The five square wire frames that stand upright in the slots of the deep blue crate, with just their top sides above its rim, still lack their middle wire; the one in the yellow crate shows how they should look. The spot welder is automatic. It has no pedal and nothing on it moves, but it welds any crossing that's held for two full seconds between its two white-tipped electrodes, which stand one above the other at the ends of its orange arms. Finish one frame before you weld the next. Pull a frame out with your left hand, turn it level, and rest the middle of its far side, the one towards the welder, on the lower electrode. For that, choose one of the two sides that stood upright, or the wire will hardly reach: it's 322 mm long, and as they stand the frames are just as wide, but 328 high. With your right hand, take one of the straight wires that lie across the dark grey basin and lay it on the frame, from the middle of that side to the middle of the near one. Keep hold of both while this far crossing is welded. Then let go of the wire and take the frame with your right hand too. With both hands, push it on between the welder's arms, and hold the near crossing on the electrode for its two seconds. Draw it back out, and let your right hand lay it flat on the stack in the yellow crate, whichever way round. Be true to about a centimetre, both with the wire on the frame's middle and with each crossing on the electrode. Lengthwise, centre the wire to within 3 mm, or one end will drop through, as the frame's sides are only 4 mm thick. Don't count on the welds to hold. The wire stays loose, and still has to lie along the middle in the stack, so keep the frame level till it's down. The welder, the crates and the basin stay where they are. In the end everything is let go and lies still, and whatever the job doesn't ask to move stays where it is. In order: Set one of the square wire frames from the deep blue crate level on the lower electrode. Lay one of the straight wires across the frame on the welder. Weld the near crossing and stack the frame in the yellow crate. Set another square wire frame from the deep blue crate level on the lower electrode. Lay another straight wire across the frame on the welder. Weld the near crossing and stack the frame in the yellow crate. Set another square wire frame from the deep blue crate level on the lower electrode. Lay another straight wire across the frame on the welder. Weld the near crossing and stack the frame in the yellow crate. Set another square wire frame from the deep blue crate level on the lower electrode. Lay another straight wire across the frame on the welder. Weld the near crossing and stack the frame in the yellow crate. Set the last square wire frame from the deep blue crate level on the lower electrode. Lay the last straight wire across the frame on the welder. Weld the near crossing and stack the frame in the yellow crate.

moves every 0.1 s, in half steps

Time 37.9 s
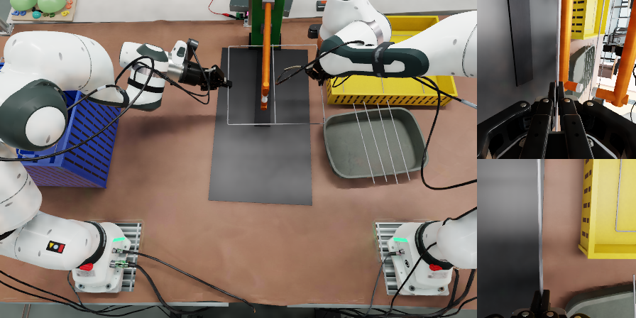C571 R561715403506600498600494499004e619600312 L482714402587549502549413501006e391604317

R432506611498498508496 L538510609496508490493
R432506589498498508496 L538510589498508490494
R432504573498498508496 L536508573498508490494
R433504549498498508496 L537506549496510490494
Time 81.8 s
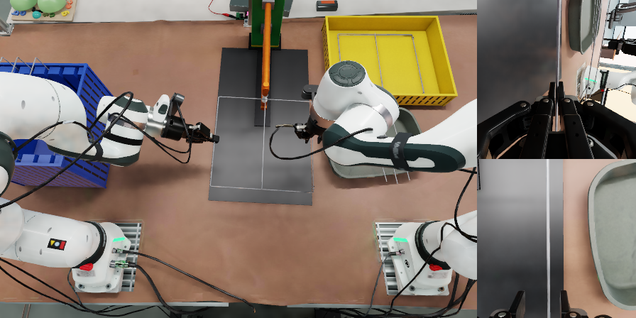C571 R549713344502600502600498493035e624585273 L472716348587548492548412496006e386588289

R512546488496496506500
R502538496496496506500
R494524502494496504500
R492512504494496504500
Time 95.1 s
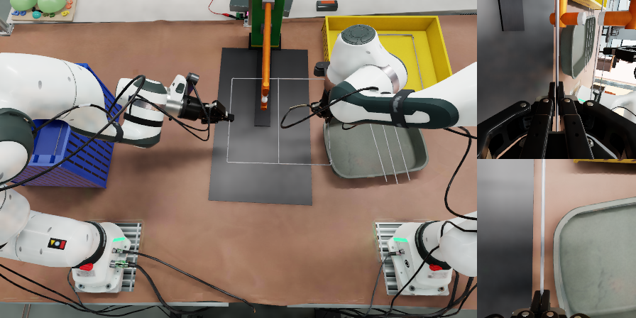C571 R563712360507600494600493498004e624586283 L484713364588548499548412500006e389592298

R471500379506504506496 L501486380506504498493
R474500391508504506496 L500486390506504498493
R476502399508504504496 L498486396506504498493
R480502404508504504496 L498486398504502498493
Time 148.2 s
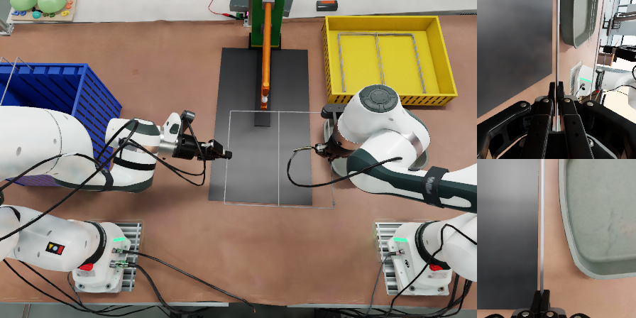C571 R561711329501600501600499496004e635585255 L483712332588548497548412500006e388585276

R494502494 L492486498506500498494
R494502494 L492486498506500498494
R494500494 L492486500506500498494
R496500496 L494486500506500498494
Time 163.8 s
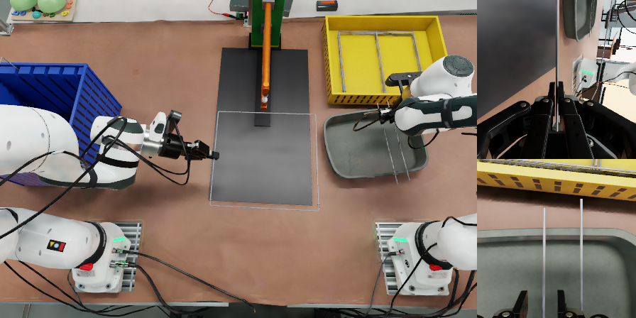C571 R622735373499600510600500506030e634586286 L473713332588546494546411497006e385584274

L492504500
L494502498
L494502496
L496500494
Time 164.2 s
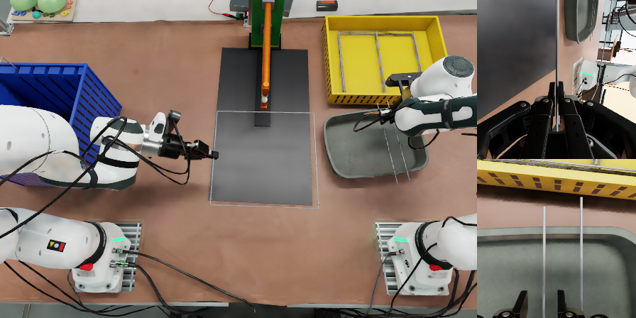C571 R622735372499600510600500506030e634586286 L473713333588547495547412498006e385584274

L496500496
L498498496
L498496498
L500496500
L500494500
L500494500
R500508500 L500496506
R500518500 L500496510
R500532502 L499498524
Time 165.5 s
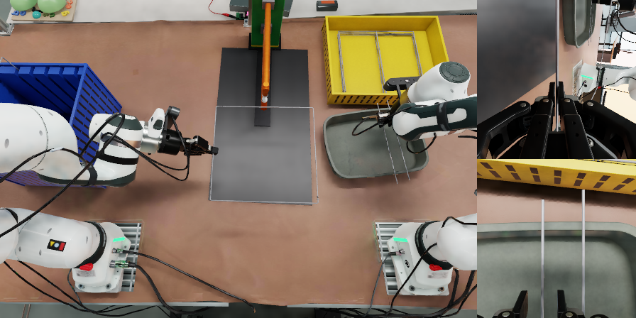C571 R622739371499599510600500506030e633587289 L472711337588547497547412496006e385584275

R498534510 L500518570494504502493
R498524512 L501528564492506502493
R498516514 L503536560490506502493
R498514514 L503538550488504502493
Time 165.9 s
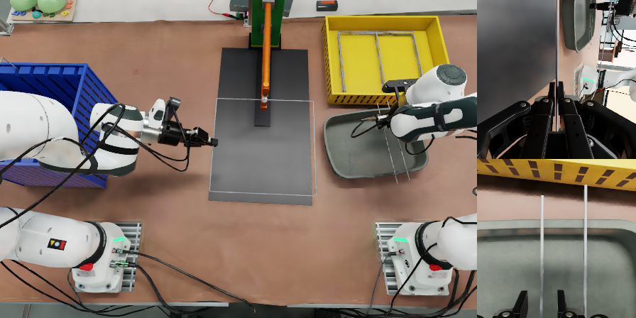C571 R622741371500600510600500507030e633588291 L472711344588547496547412494006e385585280

R498514514 L503538542488504502493
R498514514 L501534530490504502493
R498514512 L499530524492504502493
R500510510 L498524520492502502493
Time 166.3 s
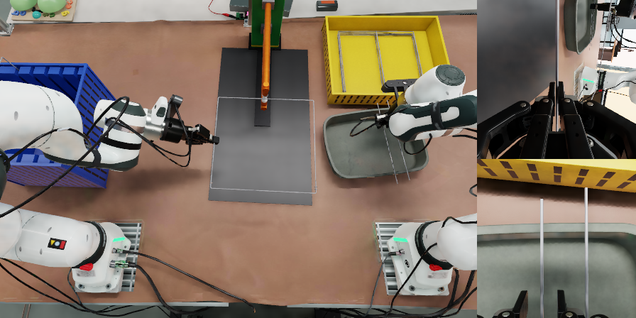C571 R622742372499599510600500506030e632588293 L473713346588547495547412495006e385586284

R500506506 L496522518492502502493
L496522518494502502493
L496522518494502502493
R500494498 L498520518494502502493
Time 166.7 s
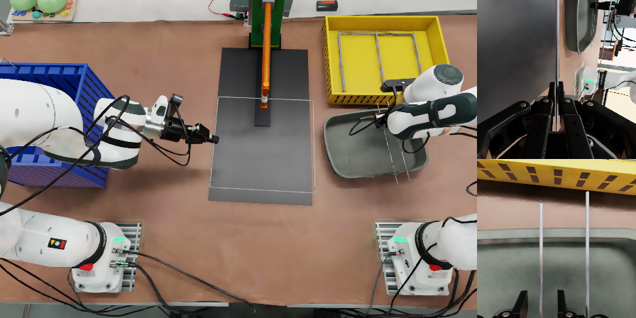C571 R622743373499600510600500506030e632589295 L472714347588547494547412496006e385587286

R500494498 L500518512494502500493
R500494496 L502514506
R500494496 L502508500
R500494496 L502500496
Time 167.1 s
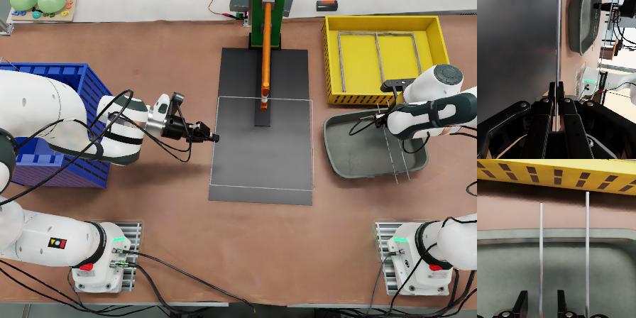C571 R622743373499600510600500506030e632589295 L472717349588547492547412498006e386588291

R500494496 L500496494
R500494496 L498494492
R500494496 L498494492
R500494496 L498494492
R500496496 L498494492
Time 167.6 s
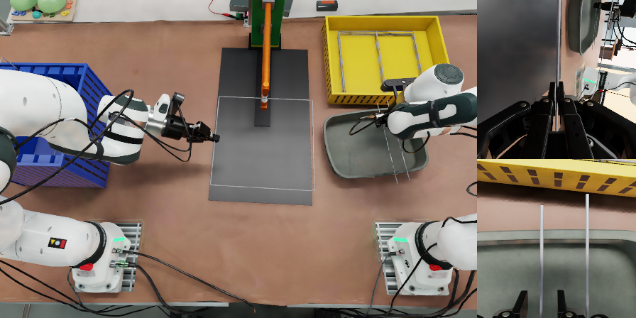C571 R622743373499599510600500506030e632589295 L473717349588547492547412498006e386588291

R500498494 L498494494
R500500492 L498496494
R500502492 L496496494
R500502494 L496496494
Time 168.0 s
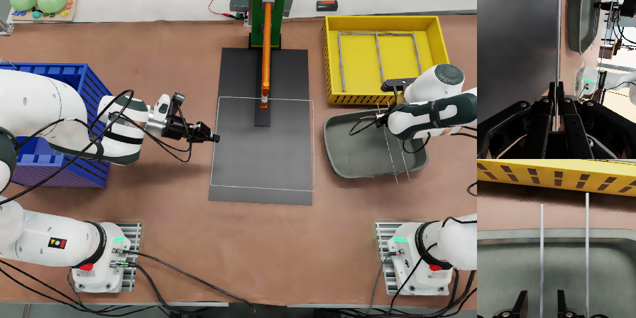C571 R622743373499599510600500506030e632589294 L473716349588547492547412498006e386588291

L496496496
L498494498
L498494498
L498496498
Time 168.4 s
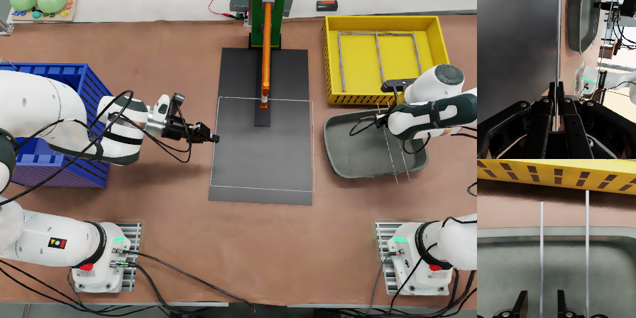C571 R622743373499599510600500506030e632589294 L472716348588547492547412498006e386588290

L498496498
hold
hold
hold
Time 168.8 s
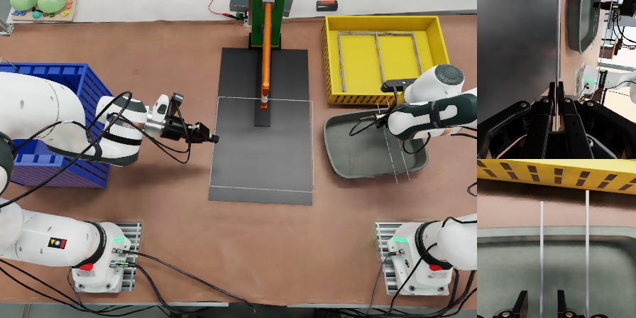C571 R622743373499600510600500506030e632589294 L472716348588547492547412497006e386588289

hold
hold
R500500500500500500470
R500500500500500500470
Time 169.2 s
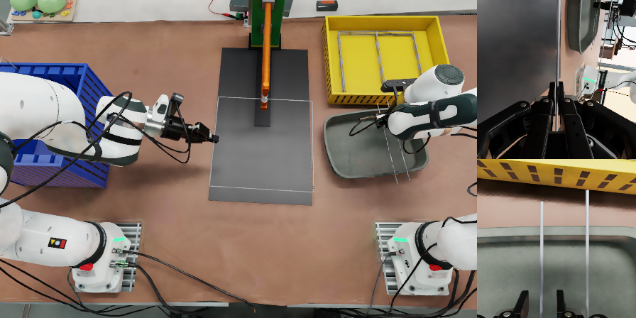C571 R622743373499600510600500506020e632589294 L472716348588547492547412497006e386588289

R500500500500500500471
R500500500500500500489
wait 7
R500490500
R500480500
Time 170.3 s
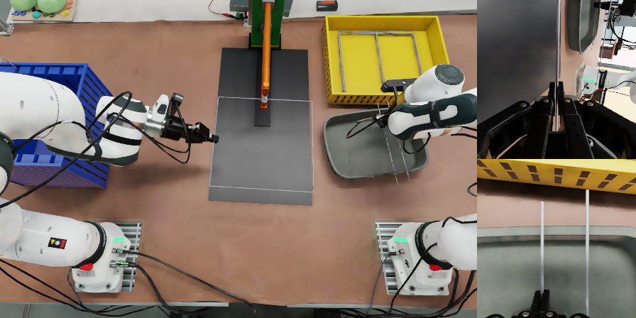C571 R622743372499600510600500506004e632588293 L472716348588547492547412497006e386588289

R500452502
R500428502
R492396500
R484372500
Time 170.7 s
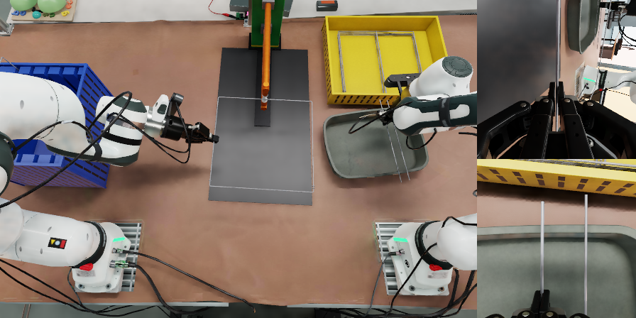C571 R621733372498600508600502507004e634586285 L472716348588547492547412497006e386588289

R454372491502502496497
R426382484502506496497
R385404473500508494497
R357424467498510494497
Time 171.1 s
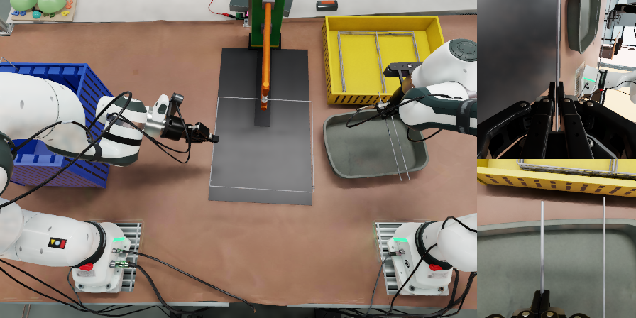C571 R609716368497600508600503505004e637584268 L472716348588547492547412497006e386588289

R339436466498512494497
R331442468498514494497
R327446472498514496497
R325448474496514498497
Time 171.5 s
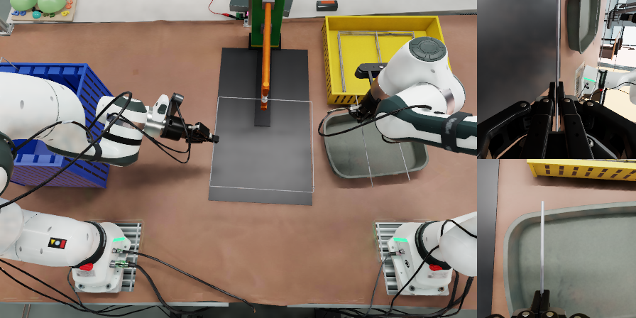C571 R584707360500600507600500501004e635584263 L472716348588547492547412497006e386588289

R320458478496512500497
R316468484496512500497
R310486492496510500497
R304500496496510500497
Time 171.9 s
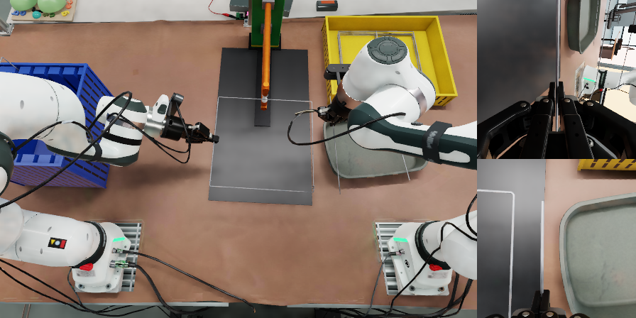C571 R559699353500600508600500498004e631584266 L472716348588547492547412497006e386588289

R302514502496508500497
R302522508498506498497
R310526514
R316528516500504496497
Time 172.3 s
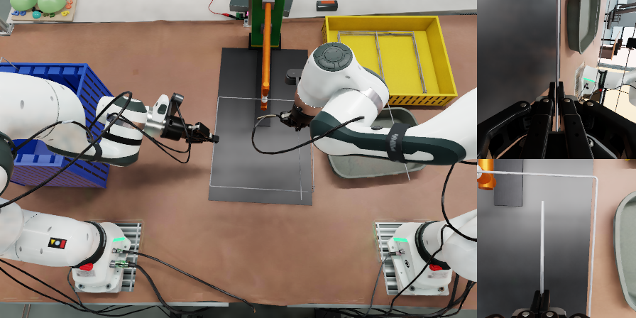C571 R532699349499600507600501497004e622586277 L472716348588547492547412497006e386588289

R341540525
R363552533502506498497
R403572546502506498497
R433586553502506498497
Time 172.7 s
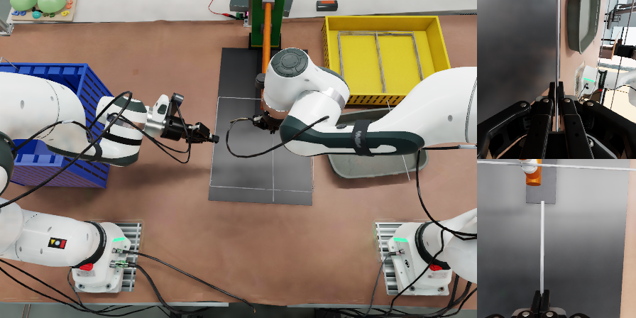C571 R515704350499600507600501497004e612591288 L472716348588547492547412497006e386588289

R455580551502506498497
R467568549504506498497
R475548541504506500497
R477530536506504500497
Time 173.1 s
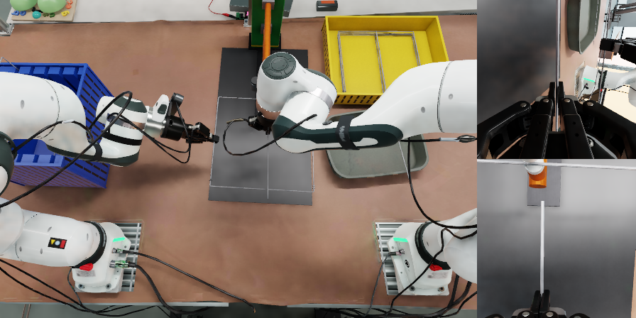C571 R513711353500600505600500497004e608594295 L472716348588547492547412497006e386588289

R479520530506504500497
R479516528506504500497
R481518526506504500497
R483520526506504500497
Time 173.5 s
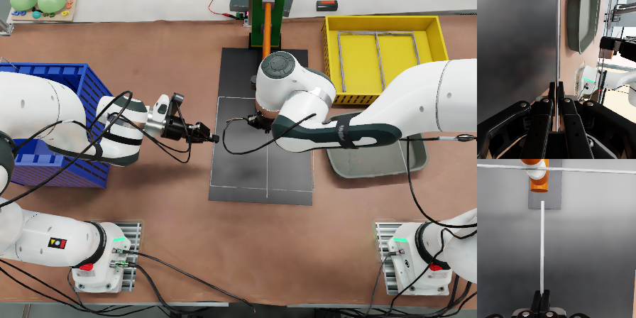C571 R512711354500600507600500496004e607595295 L472716348588547492547412497006e386588290

R484520520
R486518514
R490512508
R496504504
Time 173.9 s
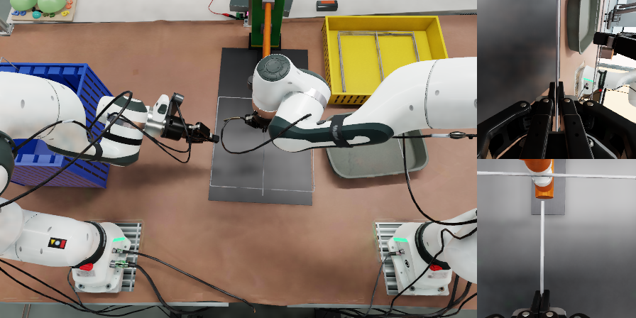C571 R510714356500600508600500495004e605596298 L472716348588547492547412497006e386588290

R500496502
R502492500
R504492498
R506494496
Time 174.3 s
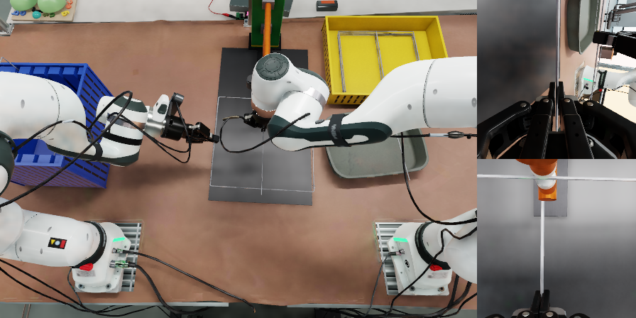C571 R510714357500600508600500495004e605597298 L472716348588547492547412497006e386588290

R506496496
R506496496
R508496496
R508496496
R508496496
R508498496
R508500496
R508502496
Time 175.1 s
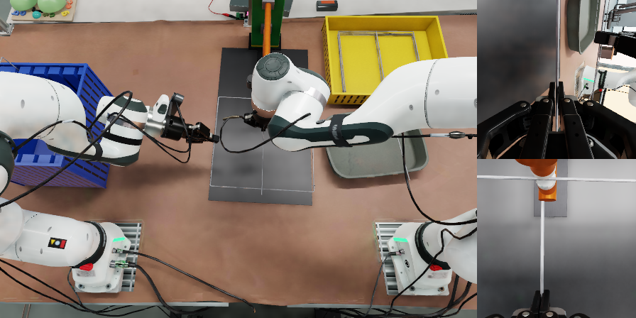C571 R510713357500600508600500495004e605596298 L472716348588547492547412497006e386588290

R506502496
R504502498
hold
hold
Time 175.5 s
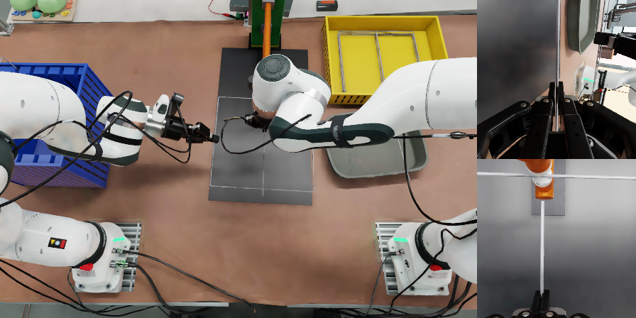C571 R511714356500600508600500495004e606596297 L472716348588547492547412497006e386588290

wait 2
R500500508
R500500514
R499502528500500502497
R497502540502500504497
R495506538
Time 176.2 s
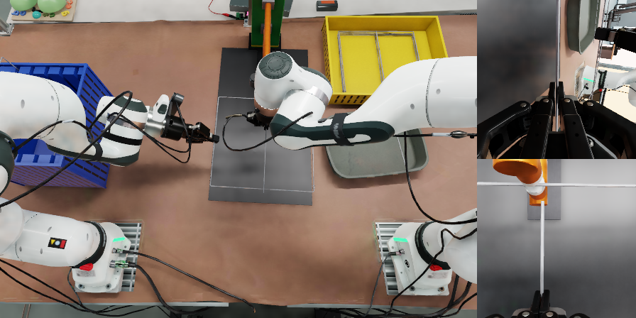C571 R512714358501600509600500494004e606596297 L472716348588547492547412497006e386588290

R489510536502498506497
R485510526502496504497
R484510520500496504497
R484510514500494504497
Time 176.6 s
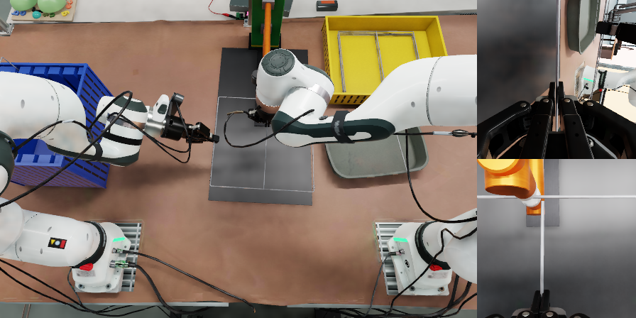C571 R513714361500600510600501492004e606596298 L472716348588547492547412497006e386588290

R482510514500494504497
R482510514500494504497
R484510514
R486512512
R488510510
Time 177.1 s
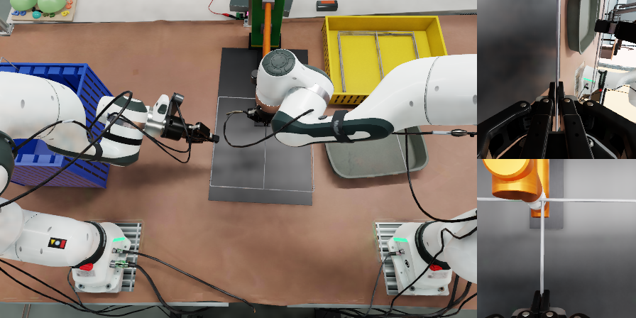C571 R512714362499599510600502494004e606596298 L472716348588547492547412497006e386588290

R490506506
R490502502
R494498500
R496496498
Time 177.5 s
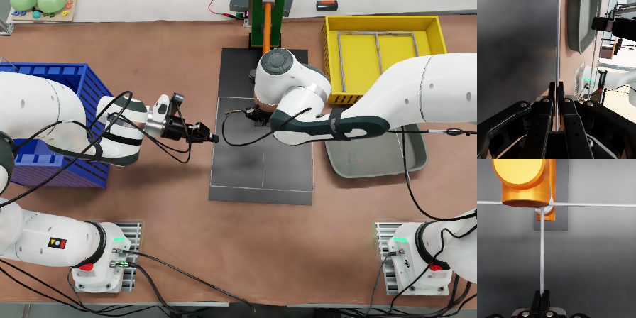C571 R511716363498600510600502495004e605598300 L472716348588547492547412497006e386588290

R502496496
R504498496
R506498498
R506498498
R506498498
R506498496
R504498496
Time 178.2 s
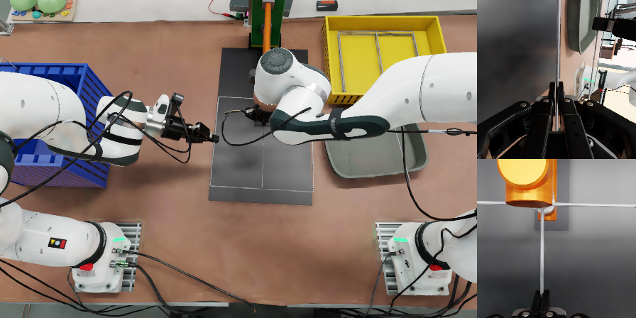C571 R510715363498600510600503495004e605598300 L472716348588547492547412497006e386588290

R504498496
R504498498
R504498498
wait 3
R502502498
R502508498
R502508498
R502508498
R502508498
R502506498
R500506500
R500506500
R500506500
R500504500
R500504500
